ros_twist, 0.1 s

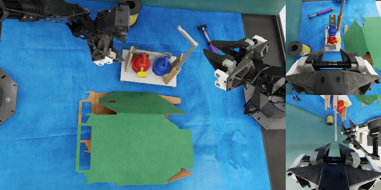R 44 -122 325, 64 53 -56, -64 77 0, 27. L 128 71 134, -7 -70 -71, -99 10 0, 55. Camera -249 189 892, 29 -22 -93, -5 -98 21

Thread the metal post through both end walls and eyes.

right_twist: {linear: {x: 0.000, y: 0.000, z: 0.000}, angular: {x: 0.00, y: 0.00, z: 0.00}}
right_gripper: {position: 0.028}
left_twist: {linear: {x: -0.001, y: -0.015, z: 0.005}, angular: {x: 0.00, y: 0.00, z: 0.00}}
left_gripper: {position: 0.056}
